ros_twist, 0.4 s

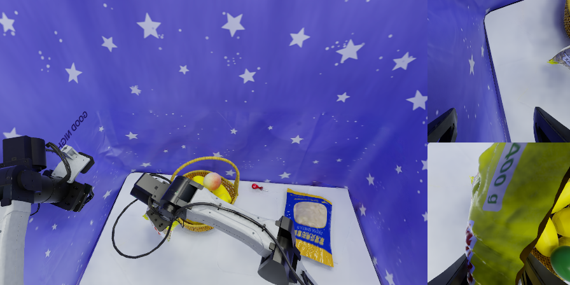R 259 139 197, 34 26 -90, 65 -76 2, 43. L 273 358 320, 51 1 -86, -33 -92 -21, 68. Camera -71 3 842, 70 -3 -71, -4 -100 0

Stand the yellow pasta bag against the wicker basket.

right_twist: {linear: {x: 0.005, y: -0.006, z: -0.005}, angular: {x: -0.05, y: 0.00, z: 0.04}}
right_gripper: {position: 0.000}
left_twist: {linear: {x: 0.000, y: 0.000, z: 0.000}, angular: {x: 0.00, y: 0.00, z: 0.00}}
left_gripper: {position: 0.069}
